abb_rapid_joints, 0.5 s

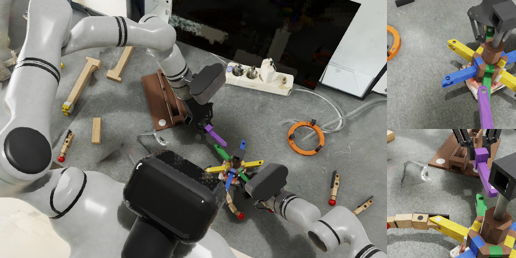R joints 33 79 -158 -98 53 18 -6, 282 -60 53, 24 59 -77, 93 -37 1, 12. L joints -59 -77 149 67 64 56 255, 343 101 109, -6 -44 -90, -98 21 -4, 17. Camera 2 -65 1013, 32 19 -93, 51 -86 0
T_ROB_R: MoveAbsJ [32.5,78.8,-157.7,-97.9,53.0,17.7,-6.0], vmax, fine, tool0;
T_ROB_R: g_MoveTo 11.9;
T_ROB_L: MoveAbsJ [-58.7,-76.5,149.0,67.2,63.8,55.6,255.0], vmax, fine, tool0;
T_ROB_L: g_MoveTo 17.3;

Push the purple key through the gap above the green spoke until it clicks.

T_ROB_R: g_MoveTo 0.0;
T_ROB_L: MoveAbsJ [-62.1,-86.8,146.3,46.9,59.4,67.1,272.1], vmax, fine, tool0;
T_ROB_L: g_MoveTo 0.0;
